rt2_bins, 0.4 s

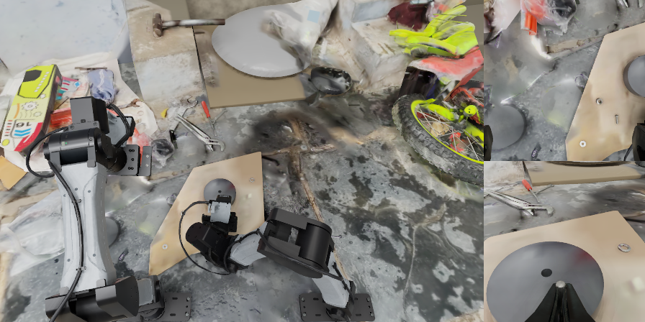R 292 72 64, 98 -7 -20, -7 -100 -1, 5. L 271 292 304, 47 0 -88, 0 -100 0, 98. Camera -133 35 907, 57 -2 -82, 0 -100 3

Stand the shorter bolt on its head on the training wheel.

0 128 127 128 127 129 128 255 128 128 128 128 128 128 0
